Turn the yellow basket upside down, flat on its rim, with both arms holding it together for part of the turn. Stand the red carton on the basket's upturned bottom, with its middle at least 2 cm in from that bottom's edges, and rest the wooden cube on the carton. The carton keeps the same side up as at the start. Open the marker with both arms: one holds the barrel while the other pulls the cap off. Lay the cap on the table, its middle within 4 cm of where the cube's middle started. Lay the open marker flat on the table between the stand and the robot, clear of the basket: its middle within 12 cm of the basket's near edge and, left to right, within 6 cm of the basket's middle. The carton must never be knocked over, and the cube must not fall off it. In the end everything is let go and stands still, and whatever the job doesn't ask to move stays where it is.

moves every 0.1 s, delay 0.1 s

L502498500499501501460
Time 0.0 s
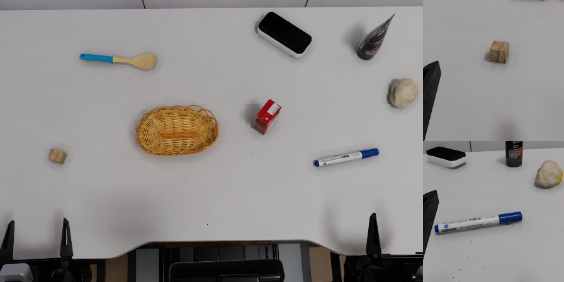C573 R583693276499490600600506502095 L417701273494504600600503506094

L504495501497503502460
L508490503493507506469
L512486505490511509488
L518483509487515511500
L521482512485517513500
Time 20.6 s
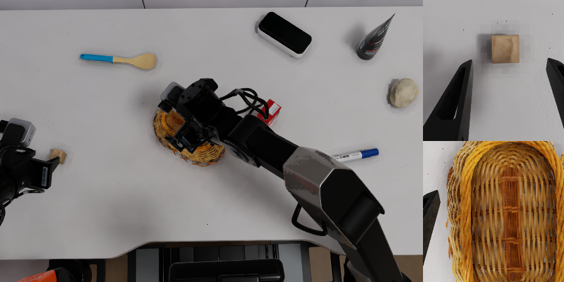C573 R481713326450579537559500580093 L413711306513582556597500477050

R526452502502500503500
R546458504504502504500
R559471504504502504500
R571488502502503503500
R573493502503503504500
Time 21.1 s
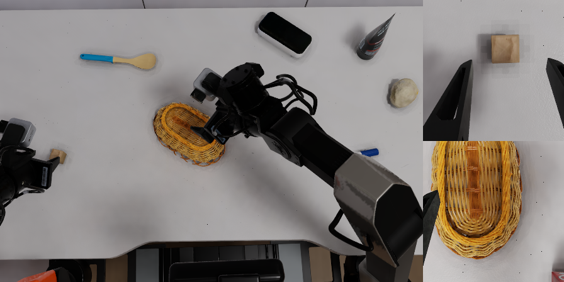C573 R501698328445574540559500581093 L413711306513582556597500477050

R568495502503503504500
R562493501502504503500
R544495501502503502500
R530497501501502502500
R514498501
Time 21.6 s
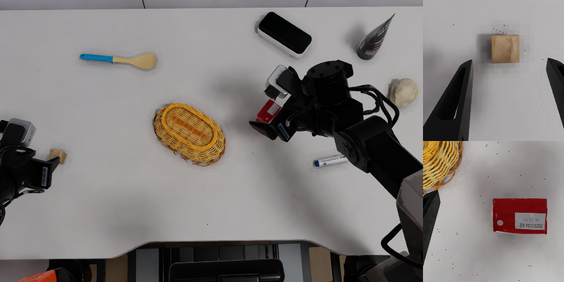C573 R525696329443570544561500579093 L413711306513582556597500477050

R507499501
R502499500
hold
hold
R501498500
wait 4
R500505500500500500487 L500504501
R500509501500501500487 L501509502
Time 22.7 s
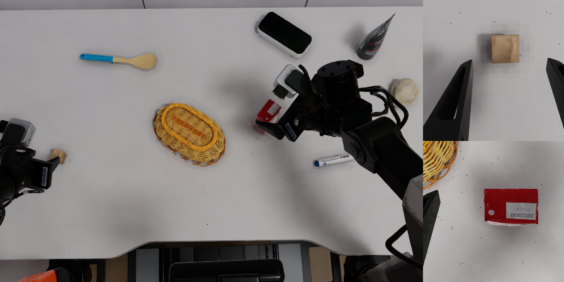C573 R527696329443569544561500579089 L413711306513582556597500477050

R500521502500501500491 L502520505
R499530503 L503530508
R499538502498502499500 L504534507
R498539502498502499500 L504534506497501499500
R498529501 L503523503
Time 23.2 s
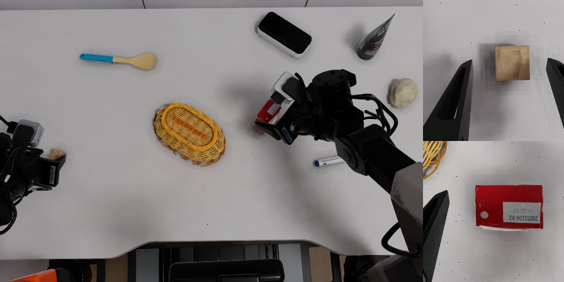C573 R526708331443568546563499578081 L413722310513581557597501477050

R498521499 L503515501
R499511499 L502506501
R499505499 L502503501
R498502500 L501502500
R498502500
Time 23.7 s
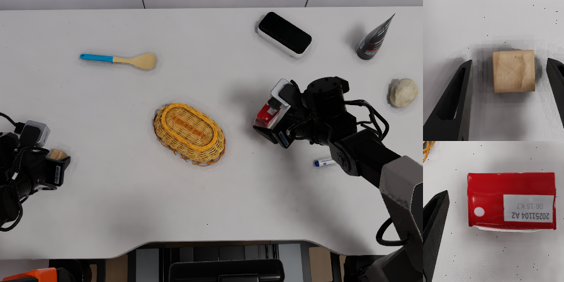C573 R526712331443569546563500578081 L413725310513582556597500476050

R499502500
R499502500
hold
hold
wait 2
R500500500500500500460 L501500500500500500460
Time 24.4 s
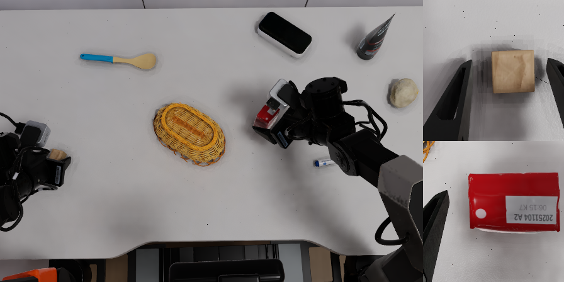C573 R526713331444569545563500578081 L413726310514582555597500476050

R500500500500500500460 L500500500500500500460
R500500500500500500460 L500500500500500500463
R500500500500500500460 L500500500500500500477
R500500500500500500460 L500500500500500500477
R500500500500500500460 L500500500500500500477
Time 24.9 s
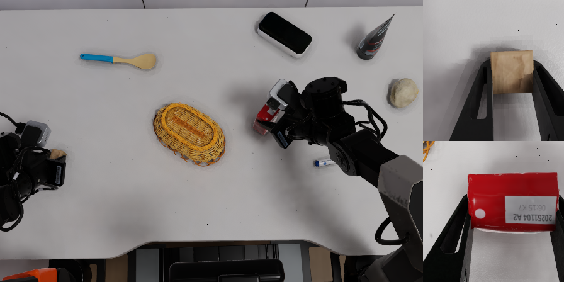C573 R526713331444569546563500578045 L414726310514582555597500476024

R500500500500500500460
R500495500 L501492501
R500489500 L501484501
R499475500 L508463504501503500490
R499461501 L514445508502505500490
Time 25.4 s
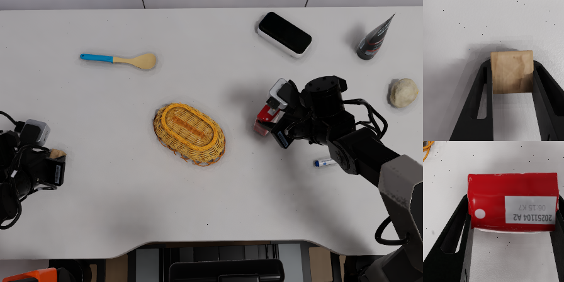C573 R526712330445572543563502578045 L415721309515584552597498475024

R491451502503500501490 L525437513504509501490
R485451501503500501490 L532441515504512501490
R471465498503498501490 L537448515502514500490
R461477497503498502490 L538453516501513500490
R451490495501497501490 L532464514500511500490
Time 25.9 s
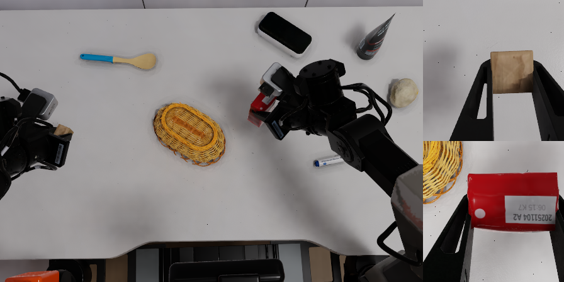C573 R517695329444570545563501577045 L429695316524582552591500458024

R447498494500497500490 L525474511500509500490
R445500493501497500490 L514486506500505500490
R445499493502497501490 L508493503
R451498494501497501490 L503498500
R457498495501497501490 L501498500
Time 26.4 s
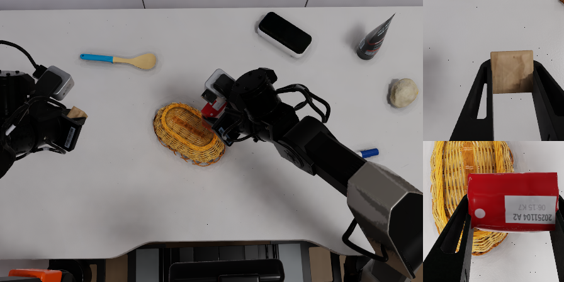C573 R493696326443570543561501579045 L435688319528582550587500451024

R470497497
R480496498
R491495500
R497495501
R500495501
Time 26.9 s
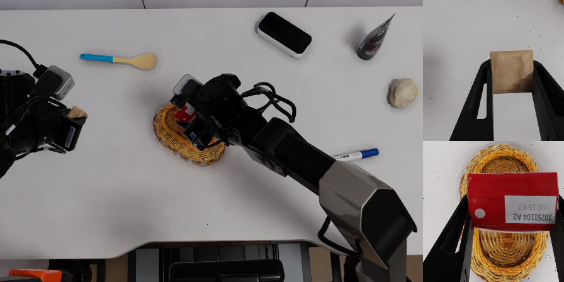C573 R484696324443570542560501580045 L435688319528582550587500451024

R500495501
R500495501
R500495501
R500496501
R500497501
R500497501
R500497501
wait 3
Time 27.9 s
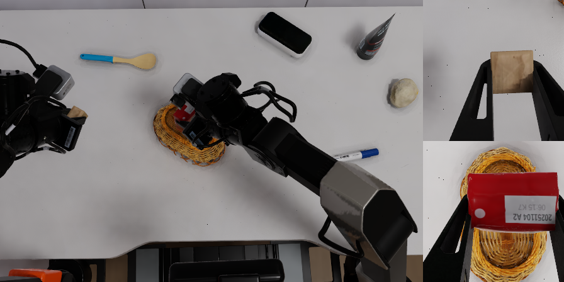C573 R484695324442570543560500580045 L435687319528582550587500451024

hold
R500502499
R500504499
R500508499500501500490
R499512498500502500490
R499511497
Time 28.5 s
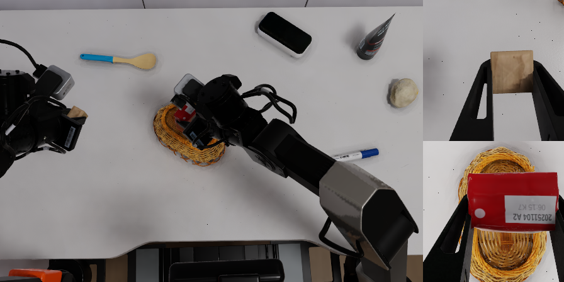C573 R484697325443569544561500579045 L435687319528582550587500451024

R498508496499501499490
R499504498
R498502498
R499502499
R499502499
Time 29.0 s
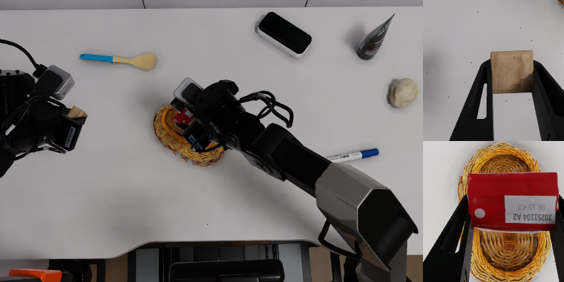C573 R484699324443569545562500578045 L435687319528582550587500451024

R499502499
R499503499
R500502499
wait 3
R500501500500500500530
R500501500500500500530
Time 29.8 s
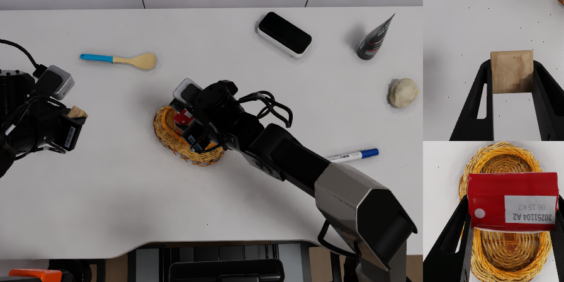C573 R484699324444570544562500578048 L435687319528582550587500451024

R500500500500500500526
R501501499500500500508
hold
hold
hold
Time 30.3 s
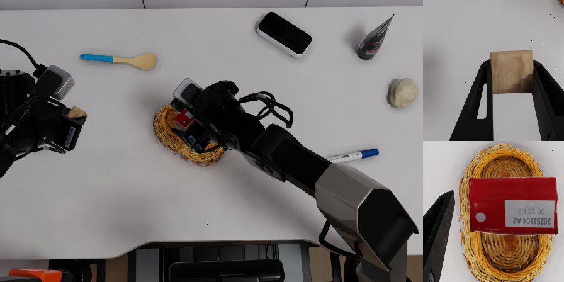C573 R484699324443569545562500578073 L435687319528582550587500451024

R503495497
R506489495
R516476489499502500500
R523465485498504500500
R532468486494512501500
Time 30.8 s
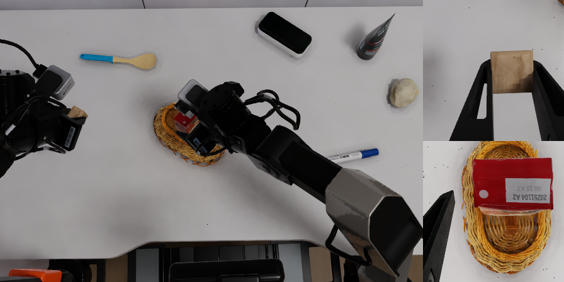C573 R488694321445571544563501578073 L435687319528582550587500451024

R537477489491519501500
R542495494488526500500 L502500500
R544507497486531500500 L503500500
R545511497487533499500 L511499500500502500490
R546512496488533499500 L518498500
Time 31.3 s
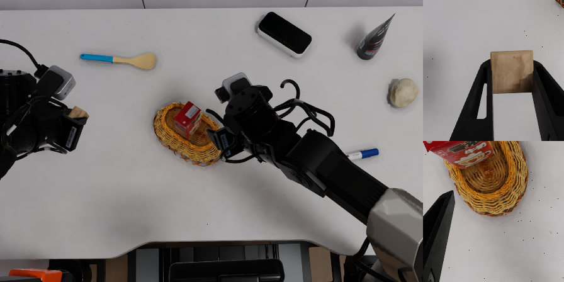C573 R508690317467580549592515537073 L437687319529582550587500450024

R545511495490533499500 L529497499500503500490
R546511495491533499500 L537497498500505500490
R545511493493533499500 L542497498500506500490
R546510493494533498500 L544497499500505500490
R546509492496532498500 L544497499500505500490
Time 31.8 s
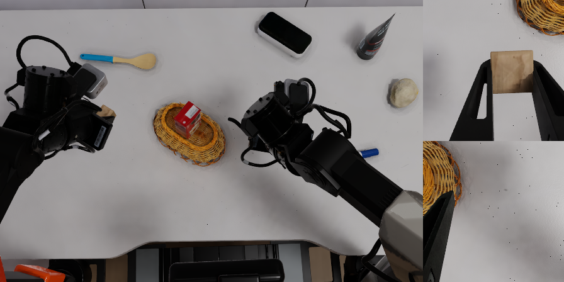C573 R530695314497588548596516477073 L453685319531582548584500446024

R546509492497533498500 L544497498500506501490
R545508491499533497500 L544498498500505501490
R545508491500532496500 L544498498500505500490
R545508490501531496500 L541499498499505500490
R545507489502531496500 L538499498499505501490
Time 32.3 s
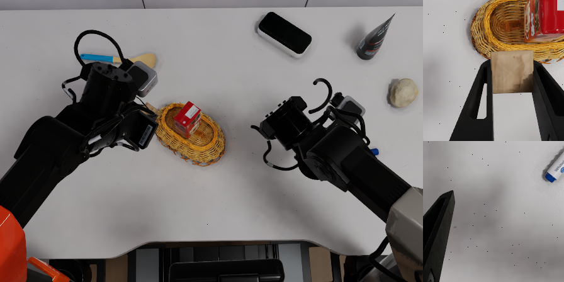C573 R551699311526587541568514428073 L473683319535582546580500440024

R545506489504530495500 L528500499500503501490
R544505489505529494500 L520502500500502501490
R540505489505526494500 L509502500
R535505490505523495500 L504501500
R525503492504515496500
